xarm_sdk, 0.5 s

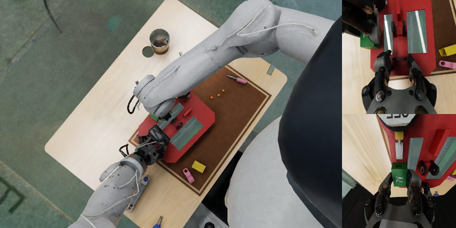R 369 -23 93, 0 -3 -100, -99 13 0, 37. L 307 53 79, -2 -75 -66, -99 13 -11, 39. Camera 224 105 1109, 10 -14 -98, -80 -60 0
right.set_servo_cartesian([369.1, -22.5, 92.5, -179.9, -1.9, -97.5])
right.set_gripper_position(259)
left.set_servo_cartesian([306.8, 53.0, 79.4, -170.7, -47.7, -104.4])
left.set_gripper_position(273)

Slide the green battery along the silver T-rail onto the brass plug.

right.set_servo_cartesian([368.5, -23.9, 86.4, -180.0, -2.0, -97.3])
right.set_gripper_position(0)
left.set_servo_cartesian([307.0, 52.9, 79.3, -170.6, -47.6, -104.4])
left.set_gripper_position(0)
